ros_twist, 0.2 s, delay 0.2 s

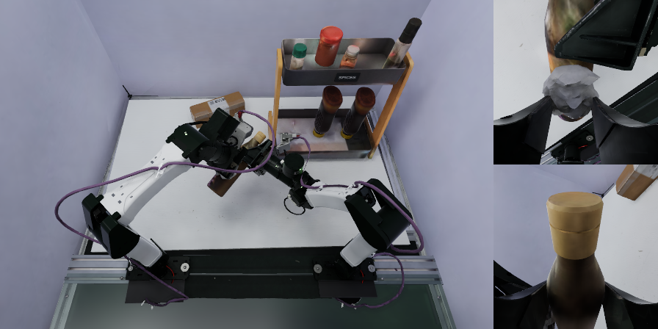R 319 33 196, 66 75 -3, 22 -23 -95, 59. L 260 76 226, 41 -33 -85, -64 -77 -1, 49. Camera -161 19 949, 51 0 -86, 0 -100 0

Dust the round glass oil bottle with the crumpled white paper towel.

right_twist: {linear: {x: -0.015, y: -0.012, z: -0.011}, angular: {x: -0.04, y: 0.50, z: 0.06}}
right_gripper: {position: 0.019}
left_twist: {linear: {x: -0.051, y: 0.003, z: 0.050}, angular: {x: -0.04, y: -0.03, z: -0.14}}
left_gripper: {position: 0.006}
